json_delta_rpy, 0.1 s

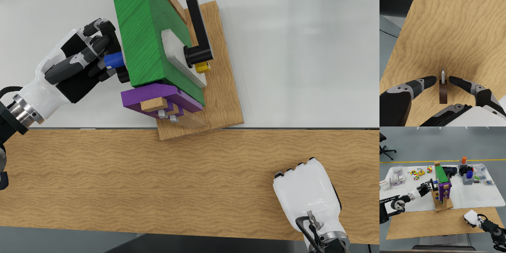R 268 -174 19, -1 1 -100, 80 60 0, 18, tips -4 117 203, -4 155 208, -13 120 143, -34 125 144, -52 130 146. L 469 98 259, 37 -81 46, 79 1 -61, 18, tips 10 116 205, 12 155 209, 20 119 144, 41 125 145, 59 131 146. Camera 317 -162 859, 6 22 -97, 12 -97 -21

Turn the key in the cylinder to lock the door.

{"right": {"position": {"x": 1.9, "y": -0.3, "z": -0.2}, "rotation": {"roll": -0.1, "pitch": -0.2, "yaw": 0.0}, "grip": 0.07, "thumb": {"thumb_x": 0.0, "thumb_y": 2.2, "thumb_z": -0.6}, "index": {"index_x": 0.1, "index_y": -2.4, "index_z": -1.3}}, "left": {"position": {"x": 2.3, "y": 0.2, "z": -4.1}, "rotation": {"roll": -1.5, "pitch": 3.7, "yaw": 0.1}, "grip": 0.00}}
